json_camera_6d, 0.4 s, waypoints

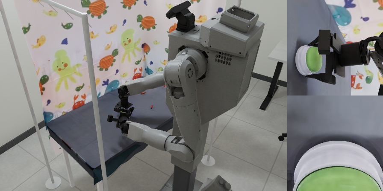R -142 137 2076, 1 83 56, -82 -31 48, 90. L -155 131 1842, -25 -35 90, 23 -93 -29, 89. Base. Camera 1309, 0 -83 -56
{"right": {"position": [-0.142, 0.137, 2.076], "rotation": [-0.576, 0.462, -0.674, -0.817, -0.312, 0.484], "gripper": 0.090}, "left": {"position": [-0.155, 0.131, 1.842], "rotation": [-0.940, -0.135, -0.314, 0.230, -0.929, -0.290], "gripper": 0.089}, "base": [0.000, 0.000, 0.000]}

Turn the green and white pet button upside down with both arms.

{"right": {"position": [-0.143, 0.136, 2.075], "rotation": [-0.579, 0.470, -0.666, -0.815, -0.318, 0.484], "gripper": 0.076}, "left": {"position": [-0.155, 0.131, 1.842], "rotation": [-0.941, -0.134, -0.312, 0.231, -0.926, -0.298], "gripper": 0.089}, "base": [0.000, -0.001, -0.001]}
